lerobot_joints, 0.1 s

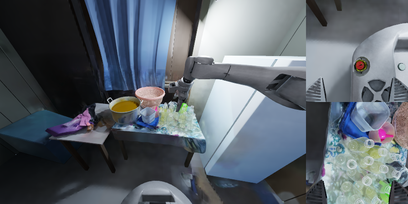R joints 46 -48 -87 -110 3 -59 73, 624 -152 312, 38 7 -92, 92 2 39, 119. L joints 120 0 -4 -139 -1 49 -4, 102 254 -122, 35 0 -94, 0 -100 0, 119. Base. Head 0 30. Camera 39 23 673, 86 1 -50, 1 -100 0
{"right_j1.pos": 45.6, "right_j2.pos": -48.4, "right_j3.pos": -86.8, "right_j4.pos": -109.9, "right_j5.pos": 3.1, "right_j6.pos": -59.4, "right_j7.pos": 72.6, "right_grip.pos": 99, "left_j1.pos": 120.1, "left_j2.pos": 0.4, "left_j3.pos": -4.4, "left_j4.pos": -139.1, "left_j5.pos": -0.8, "left_j6.pos": 48.6, "left_j7.pos": -4.0, "left_grip.pos": 99, "forward.pos": 0.0, "left.pos": 0.0, "turn_left.pos": 0.0, "pan.pos": 0.0, "tilt.pos": 30.0}

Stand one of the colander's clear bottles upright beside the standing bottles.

{"right_j1.pos": 45.6, "right_j2.pos": -48.4, "right_j3.pos": -86.8, "right_j4.pos": -109.9, "right_j5.pos": 3.0, "right_j6.pos": -59.4, "right_j7.pos": 72.6, "right_grip.pos": 99, "left_j1.pos": 120.1, "left_j2.pos": 0.4, "left_j3.pos": -4.4, "left_j4.pos": -139.1, "left_j5.pos": -0.8, "left_j6.pos": 48.6, "left_j7.pos": -4.0, "left_grip.pos": 99, "forward.pos": 10.1, "left.pos": 1.7, "turn_left.pos": 0.2, "pan.pos": 0.0, "tilt.pos": 30.0}
